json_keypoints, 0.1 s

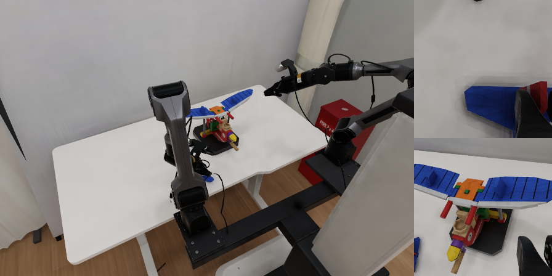R 265 -154 294, 68 42 -60, 39 -90 -19, 16. L 209 175 50, 26 -51 -82, -88 -48 2, 20. Camera -392 449 840, 66 -33 -68, -45 -89 0
{"right": {"points": [183.8, -205.0, 366.0, 257.8, -137.9, 297.2, 272.1, -170.3, 290.3]}, "left": {"points": [178.4, 235.7, 148.4, 191.5, 165.1, 50.2, 226.7, 184.4, 49.3]}}

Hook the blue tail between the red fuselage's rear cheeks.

{"right": {"points": [183.8, -204.9, 366.0, 257.9, -138.1, 297.0, 271.9, -170.0, 290.3]}, "left": {"points": [183.5, 231.7, 150.9, 204.1, 162.7, 53.9, 228.0, 175.6, 53.7]}}
